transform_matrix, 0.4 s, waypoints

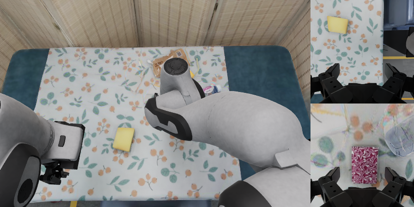R 565 -47 36, 0 0 -100, -21 -98 0, 85. L 321 246 296, -2 2 -100, -100 4 2, 85. Camera 240 2 863, 38 2 -92, 1 -100 -1
right matrix: 0.978 -0.210 -0.001 0.565 -0.210 -0.978 -0.002 -0.047 -0.001 0.002 -1.000 0.036; gripper: 0.085
left matrix: -0.037 -0.999 -0.019 0.321 -0.999 0.037 0.024 0.246 -0.023 0.020 -1.000 0.296; gripper: 0.085

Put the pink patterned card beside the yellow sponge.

right matrix: 0.974 -0.228 -0.001 0.558 -0.228 -0.974 -0.006 -0.049 0.001 0.006 -1.000 0.038
